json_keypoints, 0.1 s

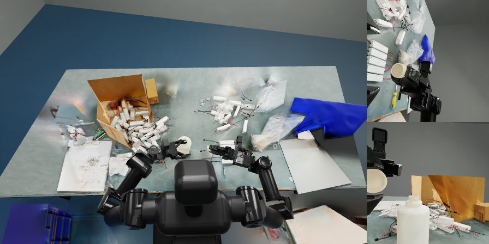R 362 -136 233, 33 94 -3, 0 -3 -100, 34. L 359 1 258, 24 -96 -18, -97 -24 1, 71. Camera -95 48 1373, 49 -2 -87, -2 -100 1
{"right": {"points": [322.9, -249.2, 236.2, 362.1, -135.0, 259.6, 362.3, -136.7, 205.8]}, "left": {"points": [330.2, 115.3, 279.0, 314.6, -10.4, 258.1, 403.0, 11.8, 257.7]}}

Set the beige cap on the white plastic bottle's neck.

{"right": {"points": [328.4, -238.4, 235.7, 366.7, -125.1, 249.4, 366.6, -124.4, 229.4]}, "left": {"points": [341.6, 106.6, 283.4, 321.0, -18.1, 262.3, 408.9, -0.3, 262.1]}}
